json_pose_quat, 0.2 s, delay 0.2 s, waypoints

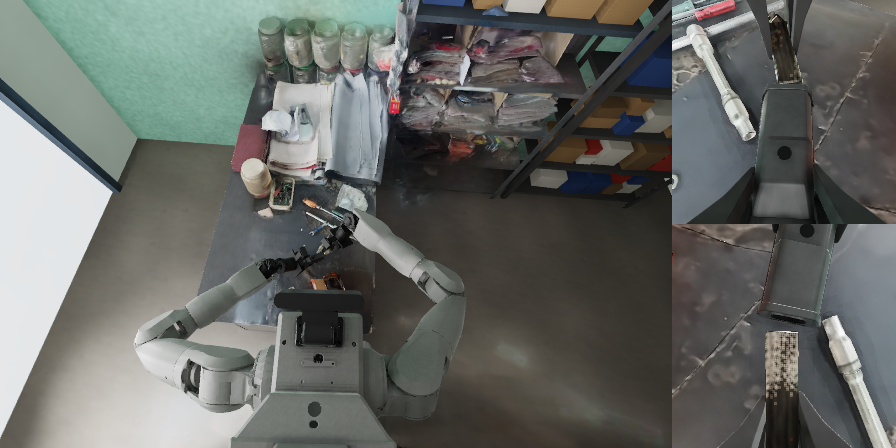R 523 -15 56, -31 39 -87, 79 62 0, 18. L 464 86 57, 38 -72 -58, -88 -48 1, 33. Camera 21 -27 1373, 43 0 -90, 3 -100 1
{"right": {"position": [0.523, -0.015, 0.056], "rotation": [0.230, -0.422, -0.870, -0.110], "gripper": 0.018}, "left": {"position": [0.464, 0.086, 0.057], "rotation": [0.236, 0.764, -0.455, 0.391], "gripper": 0.033}}

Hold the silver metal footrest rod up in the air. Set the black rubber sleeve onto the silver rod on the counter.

{"right": {"position": [0.521, -0.004, 0.054], "rotation": [0.230, -0.420, -0.871, -0.110], "gripper": 0.000}, "left": {"rotation": [0.239, 0.764, -0.455, 0.392], "gripper": 0.000}}
